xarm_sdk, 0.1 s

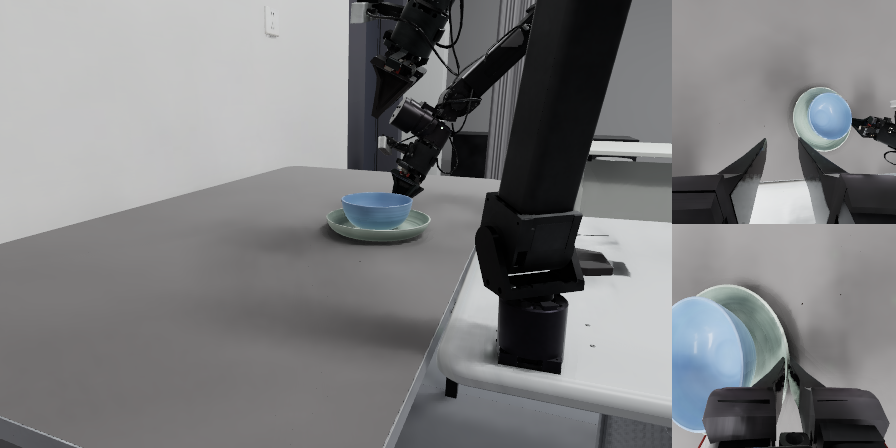R 266 -179 29, 40 30 -86, -2 -94 -34, 4. L 218 88 236, 47 -16 -87, 2 -98 20, 32. Camera 19 751 247, 36 -90 -26, -93 -38 0
right.set_servo_cartesian([266.0, -179.0, 29.0, -158.6, -21.9, -9.4])
right.set_gripper_position(42)
left.set_servo_cartesian([218.3, 88.0, 235.9, 167.1, -27.3, 7.5])
left.set_gripper_position(319)

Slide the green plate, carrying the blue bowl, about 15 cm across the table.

right.set_servo_cartesian([265.2, -144.5, 28.4, -157.8, -21.2, -9.4])
right.set_gripper_position(0)
left.set_servo_cartesian([218.3, 87.9, 235.7, 167.0, -27.4, 7.5])
